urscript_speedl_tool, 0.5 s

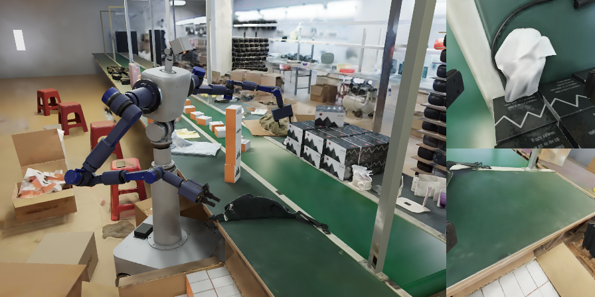R -36 710 1279, 88 36 -31, -22 -27 -94, 82. L 477 713 2496, 28 96 6, 94 -29 18, 82. Camera 1333, 0 34 94, 100 0 0

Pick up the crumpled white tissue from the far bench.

speedl(in_tool([0.000, 0.000, 0.000, 0.00, 0.00, 0.00]), a=5) # right
rq_move(0) # right
speedl(in_tool([-0.057, -0.001, 0.066, 0.01, -0.11, -0.02]), a=5) # left
rq_move(0) # left
